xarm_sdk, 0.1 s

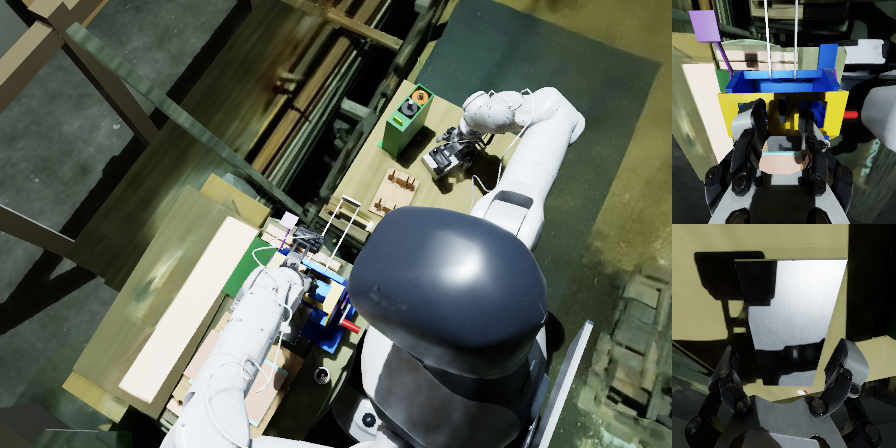R 152 -641 -3, 8 10 -99, 89 -45 3, 120. L 326 -29 237, 1 -38 -93, -100 -2 0, 40. Camera 150 125 1337, 15 -27 -95, -87 -50 0
right.set_servo_cartesian([152.5, -640.7, -2.9, 178.4, -7.4, 63.2])
right.set_gripper_position(850)
left.set_servo_cartesian([326.1, -29.3, 237.4, 179.8, -22.3, -88.6])
left.set_gripper_position(286)

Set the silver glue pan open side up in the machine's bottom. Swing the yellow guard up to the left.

right.set_servo_cartesian([157.1, -641.1, -13.6, 177.9, -7.6, 63.2])
right.set_gripper_position(572)
left.set_servo_cartesian([326.3, -31.6, 226.9, 179.9, -21.8, -88.2])
left.set_gripper_position(0)
